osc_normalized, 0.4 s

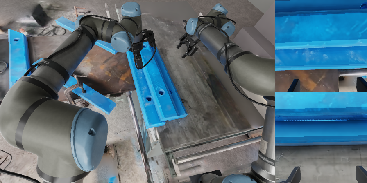R 762 -441 144, -3 46 -89, 100 6 0, 87. L 662 -139 187, 1 -21 -98, -100 -4 0, 87. Camera 94 30 799, 52 -18 -84, -19 -98 9

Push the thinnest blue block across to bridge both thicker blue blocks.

done
